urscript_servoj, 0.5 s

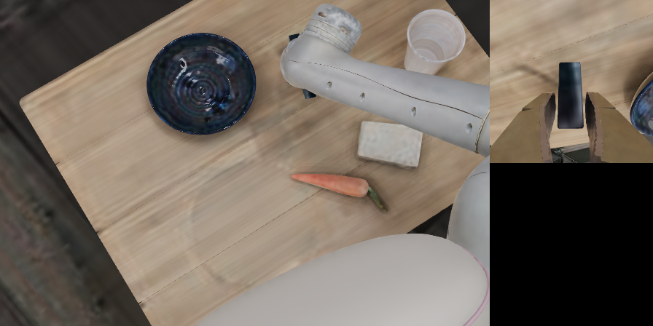R joints -29 43 49 82 -47 60 -132, 566 -306 73, 25 -9 -96, 32 95 0, 33. Camera 132 68 1431, 24 -14 -96, -50 -87 0
servoj([-0.5056, 0.7428, 0.8568, 1.4375, -0.8168, 1.0554, -2.2994])
rq_move(190)

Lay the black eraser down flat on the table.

servoj([-0.5385, 0.7563, 0.8809, 1.5675, -0.8927, 0.9771, -2.1969])
rq_move(255)
